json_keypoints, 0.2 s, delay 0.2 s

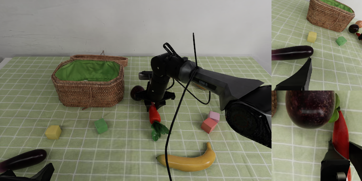R 446 -38 21, 12 8 -99, 8 -99 -7, 26. L 169 270 118, 89 -14 -43, -1 -96 29, 99. Camera 14 40 506, 74 -2 -68, -2 -100 1
{"right": {"points": [431.2, -46.7, 139.6, 444.0, -14.7, 22.4, 447.5, -60.6, 19.3]}, "left": {"points": [61.7, 286.3, 169.5, 168.4, 212.9, 134.9, 169.1, 327.2, 100.5]}}

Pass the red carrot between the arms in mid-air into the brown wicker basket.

{"right": {"points": [412.6, -50.1, 189.8, 421.6, -14.7, 75.1, 423.4, -34.2, 71.0]}, "left": {"points": [79.8, 272.2, 220.1, 177.8, 188.2, 184.2, 178.0, 295.5, 131.9]}}
